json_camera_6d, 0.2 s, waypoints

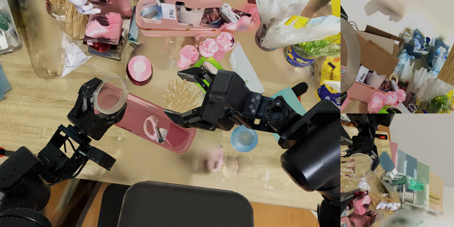R 12 -36 780, -83 -22 52, 34 -93 16, 70. L -136 -58 969, 58 -80 15, 45 47 76, 94. Camera 1160, 0 -17 -99
{"right": {"position": [0.012, -0.036, 0.780], "rotation": [-0.442, -0.310, -0.842, 0.342, -0.926, 0.161], "gripper": 0.070}, "left": {"position": [-0.136, -0.058, 0.969], "rotation": [0.679, 0.367, -0.636, 0.452, 0.473, 0.756], "gripper": 0.094}}

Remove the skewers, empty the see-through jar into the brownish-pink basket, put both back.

{"right": {"position": [-0.021, -0.041, 0.782], "rotation": [-0.447, -0.294, -0.845, 0.310, -0.937, 0.163], "gripper": 0.043}, "left": {"position": [-0.128, -0.056, 0.954], "rotation": [0.497, 0.251, -0.831, 0.595, 0.599, 0.536], "gripper": 0.069}}
